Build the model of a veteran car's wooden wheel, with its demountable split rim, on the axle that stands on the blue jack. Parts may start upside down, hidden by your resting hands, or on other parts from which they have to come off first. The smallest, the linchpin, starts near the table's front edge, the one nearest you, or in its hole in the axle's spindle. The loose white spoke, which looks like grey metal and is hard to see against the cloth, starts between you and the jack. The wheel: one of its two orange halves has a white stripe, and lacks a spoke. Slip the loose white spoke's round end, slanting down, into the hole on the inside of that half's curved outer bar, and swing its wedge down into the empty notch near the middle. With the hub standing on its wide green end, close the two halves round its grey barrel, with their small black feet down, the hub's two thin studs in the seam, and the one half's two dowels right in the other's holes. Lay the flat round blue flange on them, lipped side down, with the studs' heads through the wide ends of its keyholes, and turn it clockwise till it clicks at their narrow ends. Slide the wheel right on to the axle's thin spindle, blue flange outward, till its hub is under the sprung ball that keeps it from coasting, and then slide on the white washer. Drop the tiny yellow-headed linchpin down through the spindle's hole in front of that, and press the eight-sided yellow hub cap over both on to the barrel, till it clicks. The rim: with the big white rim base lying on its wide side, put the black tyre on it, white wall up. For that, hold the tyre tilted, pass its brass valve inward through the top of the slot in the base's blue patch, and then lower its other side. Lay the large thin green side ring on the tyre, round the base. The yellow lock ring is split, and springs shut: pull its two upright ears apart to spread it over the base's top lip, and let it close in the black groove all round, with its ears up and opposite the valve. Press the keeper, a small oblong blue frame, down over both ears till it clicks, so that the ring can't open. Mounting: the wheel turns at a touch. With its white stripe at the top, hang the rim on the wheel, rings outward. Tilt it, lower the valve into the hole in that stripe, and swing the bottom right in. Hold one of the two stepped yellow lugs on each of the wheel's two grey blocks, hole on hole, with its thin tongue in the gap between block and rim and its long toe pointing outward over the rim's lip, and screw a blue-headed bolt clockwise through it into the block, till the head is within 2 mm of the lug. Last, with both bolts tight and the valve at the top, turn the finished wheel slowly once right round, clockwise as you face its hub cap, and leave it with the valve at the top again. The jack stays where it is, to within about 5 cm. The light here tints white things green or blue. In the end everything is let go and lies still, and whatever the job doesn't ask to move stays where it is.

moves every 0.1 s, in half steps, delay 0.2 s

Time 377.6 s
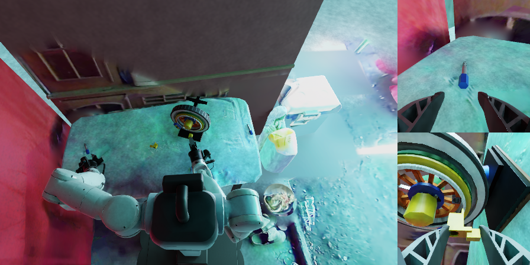C560 R487807420474505596511599498039e544779294 L338821395454548575585500552045e375716319

R491498510502500506490
R488496509502500506490
R490498508500500506490
R491498510502500506490
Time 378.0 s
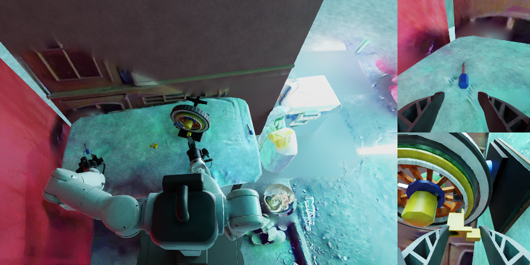C560 R485806422473502596506600499039e541779297 L338821395454548575585500552045e375716319

R492498507
R497500503
hold
hold
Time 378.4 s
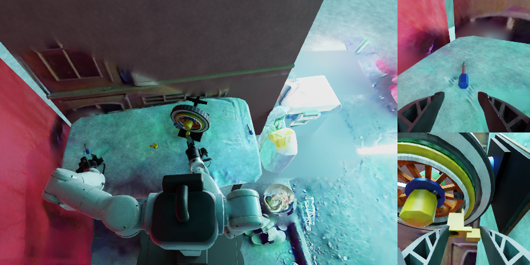C560 R483806424473500596503600500039e540779298 L338821395454548575585500552045e375716319

hold
R500500506
R502498510
R502496512
R502498512501502502490
R502500512
